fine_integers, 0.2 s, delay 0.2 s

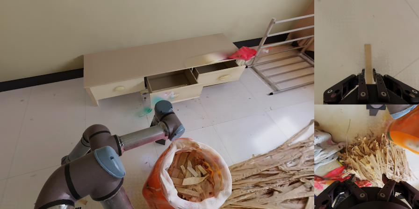R 381 -444 731, 49 1 -87, -3 100 -1, 88. L -483 -248 29, 0 0 -100, 6 100 0, 29. Camera 139 -183 1349, -18 56 -81, 95 30 0
38086,-44414,73136,-474,26236,-53,8751,-48335,-24814,2936,1018,31396,1,2883

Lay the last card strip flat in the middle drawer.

38086,-44416,73135,-473,26236,-52,8760,-48338,-24815,2167,815,31403,-2,2857
